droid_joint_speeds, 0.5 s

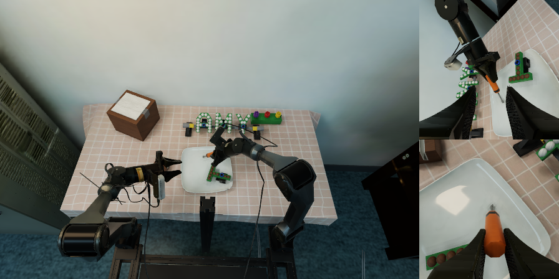R joints 32 102 -60 31 25 -52, 327 -32 94, 29 46 -84, 86 -52 2, 20. L joints 3 63 -22 92 -64 -4, 205 109 208, 38 -87 -32, -64 0 -77, 34. Camera -190 -1 1019, 54 -1 -84, 1 -100 2

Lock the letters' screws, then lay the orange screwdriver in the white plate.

[-0.07, 0.08, 0.25, 0.68, -0.24, -0.77, 1.00, 0.00, 0.00, 0.00, 0.00, 0.00, 0.00, 0.65]
